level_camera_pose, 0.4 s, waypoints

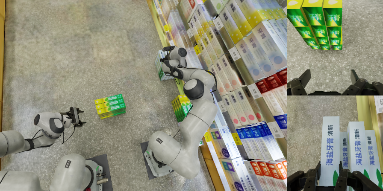R 340 1110 750, -10 92 39, 97 0 25, 38. L -330 1197 208, 55 81 18, 32 0 -95, 88. Camera 1317, 12 94 33, 99 -13 0
R585778437490592539597500525038 L417799302555581518532500405088

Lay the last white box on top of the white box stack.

R586784438490592539597500526000 L418799302555581518531500405087
